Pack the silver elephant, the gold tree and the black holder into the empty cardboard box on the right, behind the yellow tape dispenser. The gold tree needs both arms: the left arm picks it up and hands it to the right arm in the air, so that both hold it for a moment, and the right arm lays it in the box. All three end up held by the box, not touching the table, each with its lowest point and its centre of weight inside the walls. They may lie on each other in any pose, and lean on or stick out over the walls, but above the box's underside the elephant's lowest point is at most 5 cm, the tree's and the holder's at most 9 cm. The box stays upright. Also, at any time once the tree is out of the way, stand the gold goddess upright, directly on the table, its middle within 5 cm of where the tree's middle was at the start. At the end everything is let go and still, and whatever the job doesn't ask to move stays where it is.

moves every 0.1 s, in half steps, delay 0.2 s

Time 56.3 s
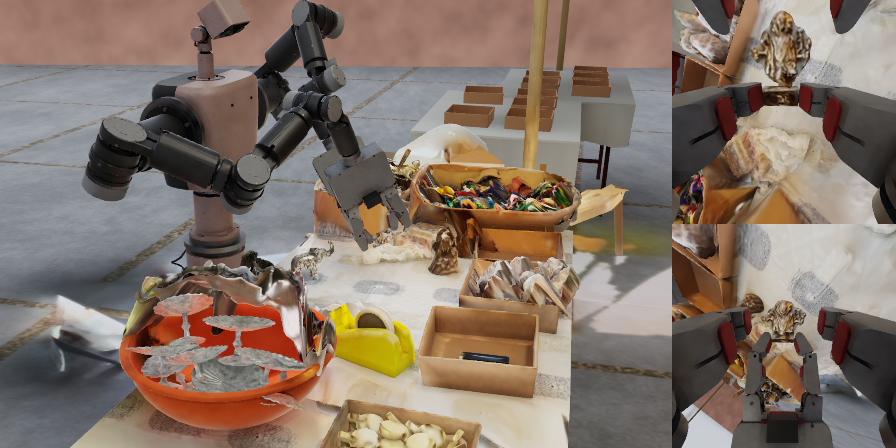C519 R531667703531585542411542481106e457605626 L531674723548583473413545483046e481539786

R508520510
R504514507
R504512507500500500494e498514513
R507518508500500500494e497516515
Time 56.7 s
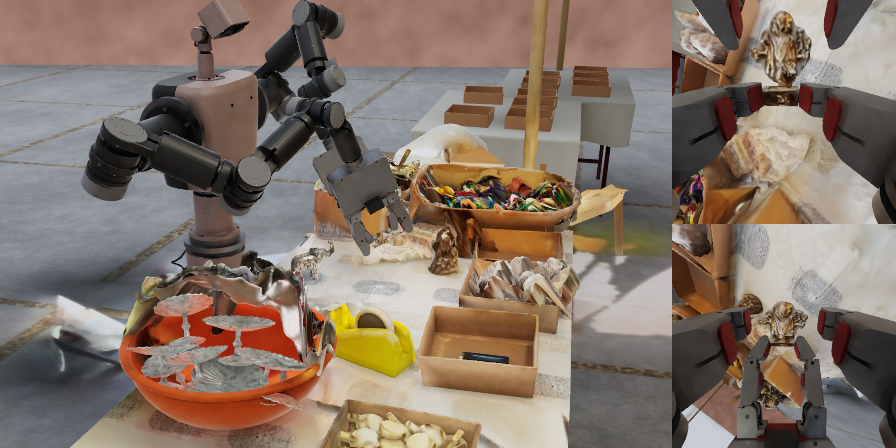C519 R532670705531585542411542481106e456606628 L531674723548583473413545483046e481540786

R503518510
R503514510
R503508505500498500460
R500502500500498500460
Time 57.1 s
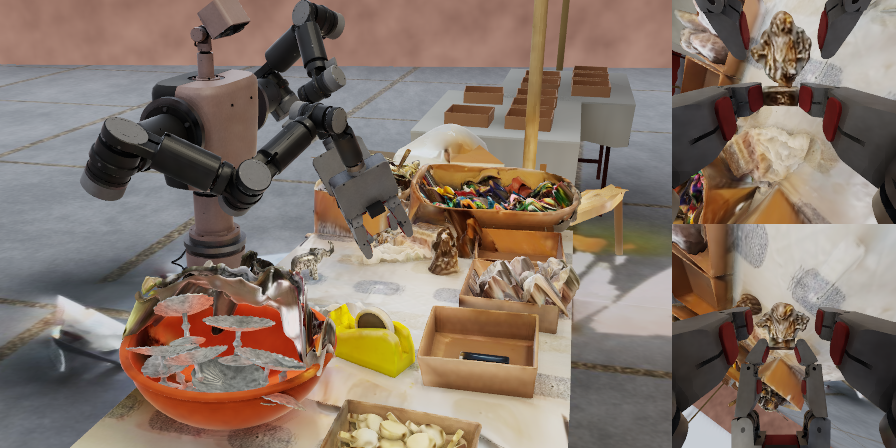C519 R533673707531585542411542481100e456608630 L531674723548583473413545483046e481540786

R500500500500500500460
R500500500500500500460
R500500500500500500460 Le510504501
R500498500500500500460 Le510504501
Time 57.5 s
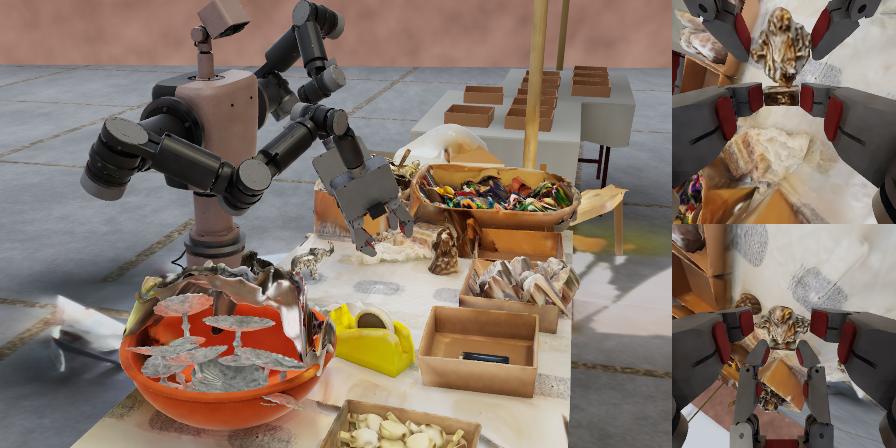C519 R533674707531585542411542480069e456608630 L531674723548583473413545482046e481540786

hold
R500500500
hold
hold
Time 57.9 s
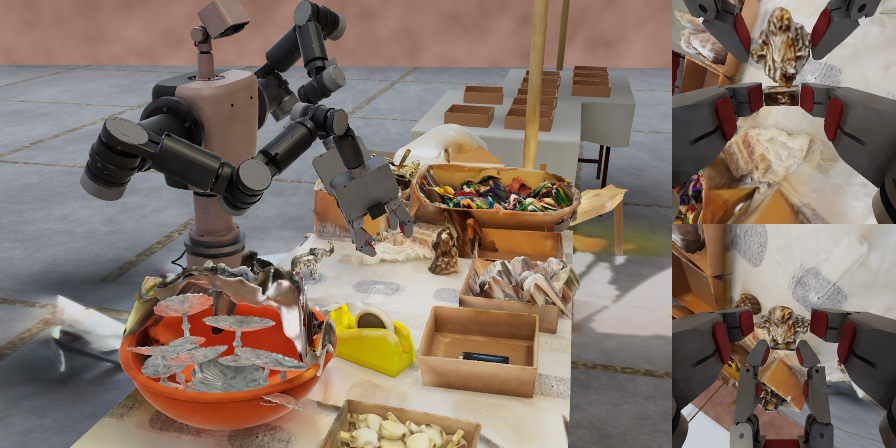C519 R533674707531585542411542481069e456608630 L531674723548583473412545482046e482540786

hold
hold
L500500500500500500540
L500500500500500500540
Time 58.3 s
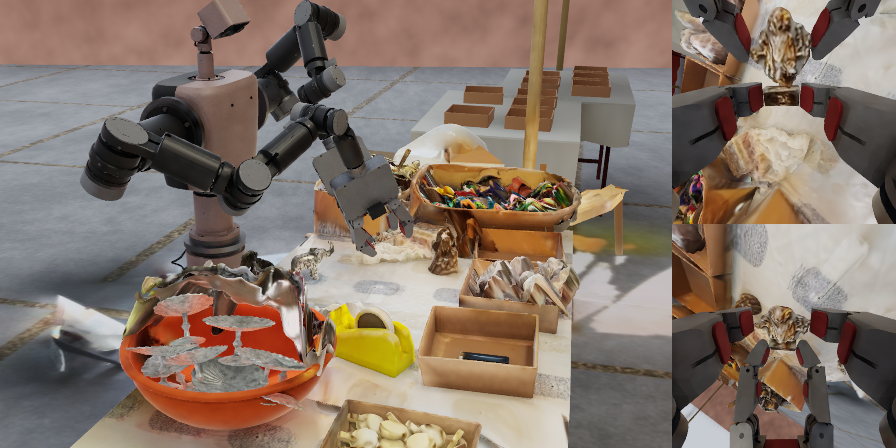C519 R533673707531585542411542480069e456608630 L531674723548583473413545482046e482540786

L500500500500500500536
L500500500500500500523
L497490502500500500508
L491480505
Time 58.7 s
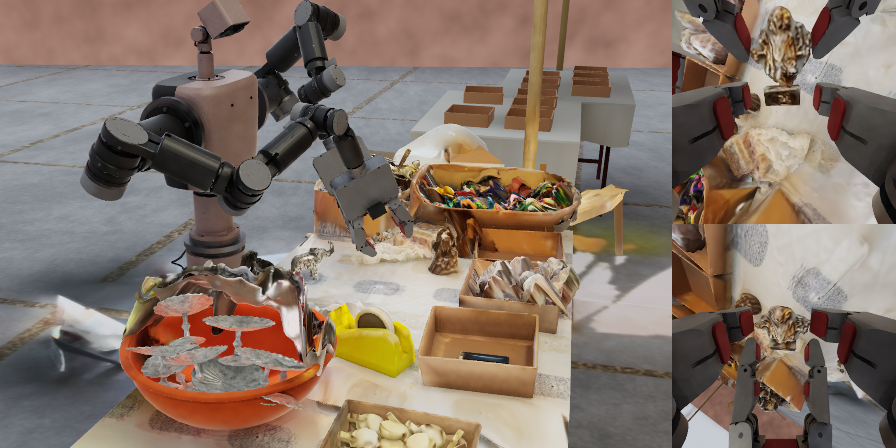C519 R533674707531585542412542480069e456608630 L531674723549583473413545483106e482540787

L492484502
L494486501
L491484505
L493484504
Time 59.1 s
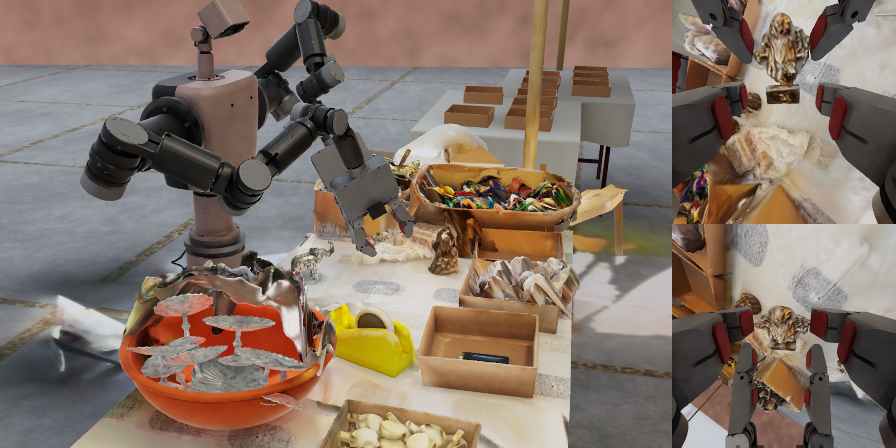C519 R533673707531585542412542480069e456608630 L530671723548583473413545483106e482538789

R497494490 L493480504
R495488482 L490476506
R498490488 L492486502
R498490488 L494486501e511500512
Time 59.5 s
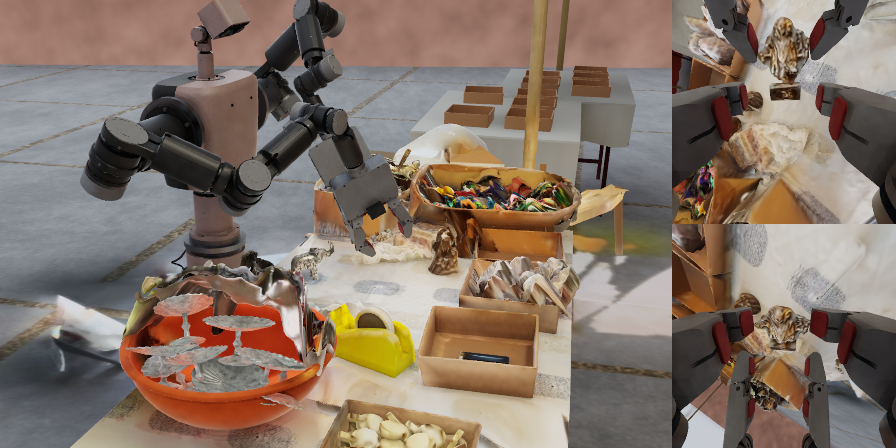C519 R533673705531585542412542480069e456608629 L528667725548583473413545483106e481537792

R496486481 L491478505e513498520
R499490487 L492486502
R499490487 L492486502
R495486482 L490478506
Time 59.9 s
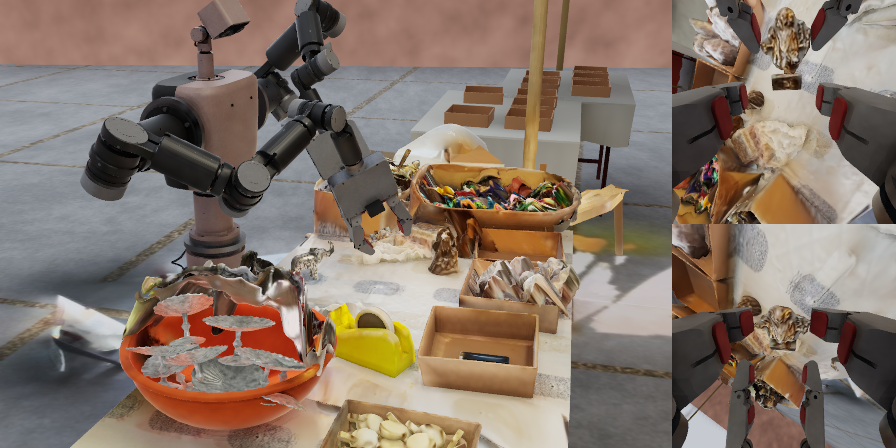C519 R532670702531585542411542480069e456608626 L526664726548583473412545483106e482535796

R498490488 L494484501
R500498496 L499496498
Le509504500
Le509504500
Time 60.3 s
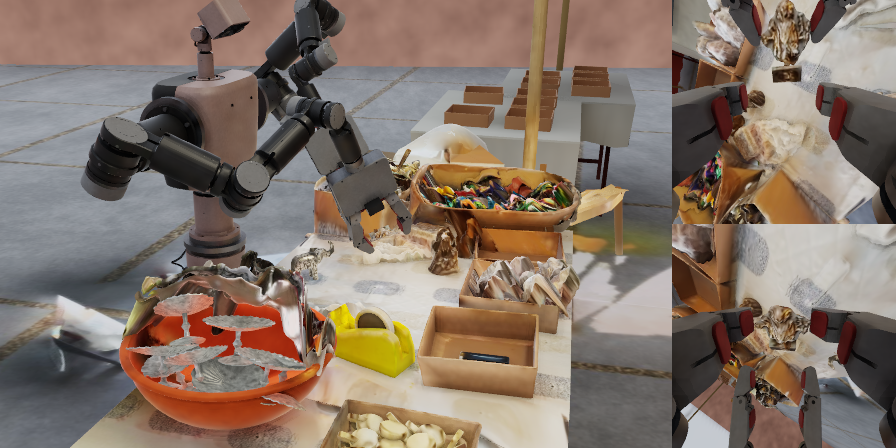C519 R532668700531585542412542480069e456608625 L525661726548583473413545483106e482535798

hold
hold
hold
hold
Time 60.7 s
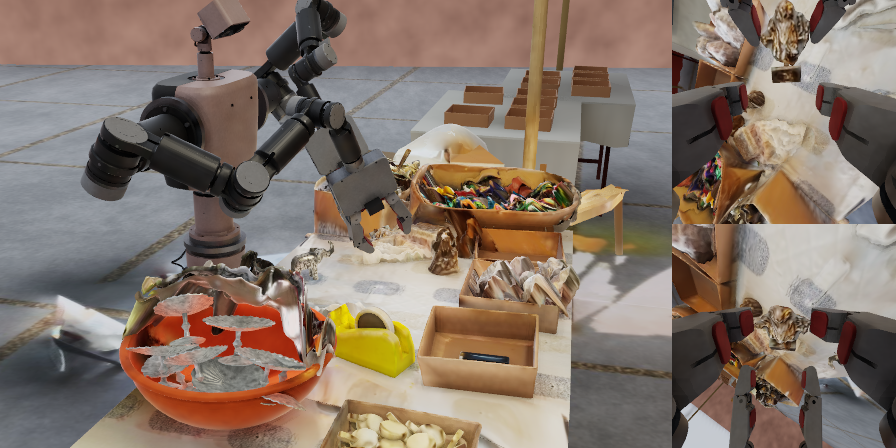C519 R532668700531585542411542480069e456608624 L525661726548583473413545483106e483535798

R505500497500502500490e499502498
R515498489502510499490e499502498
R529496479505520502490e499506498
R543496467506528503490e498504501
R553496459508536502490e498504501
R562496447509544504490e497508499
R569498434512550505490e498508501
